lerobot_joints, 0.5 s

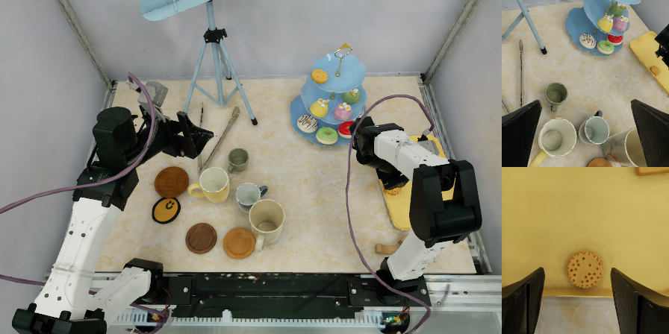R joints 10 96 63 -59 53 95, 306 -371 80, 10 -79 -61, -99 -12 -2, 63. L joints -12 54 63 -25 28 -14, 290 165 325, 75 -62 -25, -52 -77 37, 89. Camera -160 12 950, 49 4 -87, 1 -100 -4
{"right_j1.pos": 9.7, "right_j2.pos": 96.3, "right_j3.pos": 63.3, "right_j4.pos": -59.4, "right_j5.pos": 53.1, "right_j6.pos": 95.2, "right_grip.pos": 70, "left_j1.pos": -11.7, "left_j2.pos": 54.3, "left_j3.pos": 63.0, "left_j4.pos": -24.8, "left_j5.pos": 27.5, "left_j6.pos": -14.4, "left_grip.pos": 99}

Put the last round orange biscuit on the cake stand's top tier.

{"right_j1.pos": 11.1, "right_j2.pos": 98.8, "right_j3.pos": 61.3, "right_j4.pos": -59.3, "right_j5.pos": 56.1, "right_j6.pos": 98.6, "right_grip.pos": 72, "left_j1.pos": -11.7, "left_j2.pos": 54.3, "left_j3.pos": 63.0, "left_j4.pos": -24.8, "left_j5.pos": 27.5, "left_j6.pos": -14.4, "left_grip.pos": 99}
